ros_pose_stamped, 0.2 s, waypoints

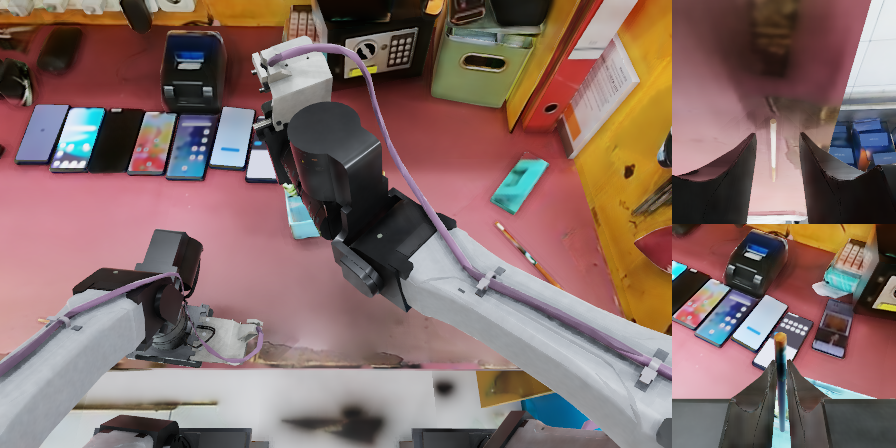R 378 66 270, 90 42 -14, 43 -90 3, 7. L 167 281 17, 2 19 -98, -100 10 0, 32. Camera 31 -1 667, 46 0 -89, 0 -100 0
right_pose: {position: {x: 0.3776, y: 0.0657, z: 0.2697}, orientation: {x: -0.735, y: -0.178, z: -0.641, w: 0.132}}
right_gripper: {position: 0.0069}
left_pose: {position: {x: 0.1675, y: 0.2806, z: 0.0174}, orientation: {x: -0.668, y: 0.737, z: 0.066, w: 0.073}}
left_gripper: {position: 0.0319}

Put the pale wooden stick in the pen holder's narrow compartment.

right_pose: {position: {x: 0.3776, y: 0.0657, z: 0.2097}, orientation: {x: -0.755, y: -0.182, z: -0.619, w: 0.114}}
right_gripper: {position: 0.0000}
left_pose: {position: {x: 0.1635, y: 0.2805, z: 0.0034}, orientation: {x: -0.654, y: 0.750, z: 0.074, w: 0.071}}
left_gripper: {position: 0.0322}
